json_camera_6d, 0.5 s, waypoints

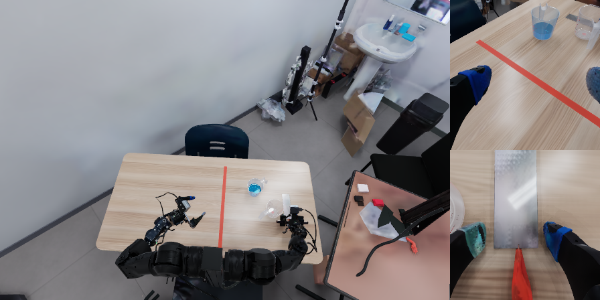R 358 369 1361, 1 -16 99, 100 3 -1, 54. L -127 273 1192, 79 -32 53, 58 69 -44, 90. Camera 1354, 1 -54 -84
{"right": {"position": [0.358, 0.369, 1.361], "rotation": [0.027, -0.987, -0.161, 1.000, 0.028, -0.008], "gripper": 0.054}, "left": {"position": [-0.127, 0.273, 1.192], "rotation": [0.225, -0.651, -0.725, 0.576, 0.689, -0.440], "gripper": 0.090}}

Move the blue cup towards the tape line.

{"right": {"position": [0.359, 0.365, 1.337], "rotation": [0.025, -0.989, -0.149, 1.000, 0.026, -0.004], "gripper": 0.055}, "left": {"position": [-0.127, 0.274, 1.192], "rotation": [0.225, -0.650, -0.725, 0.575, 0.690, -0.440], "gripper": 0.090}}
